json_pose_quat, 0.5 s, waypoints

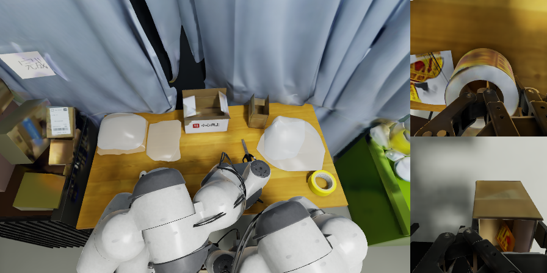R -48 1 -25, 10 9 -99, -100 1 -10, 67. L 211 -139 29, 2 4 -100, 18 -98 -3, 26. Camera -120 28 1127, 51 0 -86, 1 -100 0
{"right": {"position": [-0.048, 0.001, -0.025], "rotation": [0.066, -0.704, 0.708, -0.004], "gripper": 0.067}, "left": {"position": [0.211, -0.139, 0.029], "rotation": [0.018, -0.996, -0.091, -0.011], "gripper": 0.026}}

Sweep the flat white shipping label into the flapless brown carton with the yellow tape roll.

{"right": {"position": [-0.049, 0.001, -0.025], "rotation": [0.064, -0.705, 0.706, -0.004], "gripper": 0.066}, "left": {"position": [0.201, -0.109, 0.041], "rotation": [0.003, -0.998, -0.065, -0.003]}}
